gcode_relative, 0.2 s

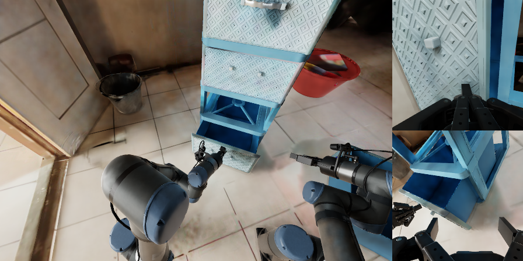R 322 -403 322, 66 43 -61, 19 -88 -43, 87. L 413 -97 184, 72 -49 -50, 41 -28 87, 0. Camera -58 47 973, 62 2 -79, 4 -100 0

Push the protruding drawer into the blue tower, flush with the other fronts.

T1 G91 G1 X7.8 Y-42.4 Z-2.0 A-3.0 B4.0 C3.8 S87.2
T2 G91 G1 X14.3 Y-6.2 Z-0.6
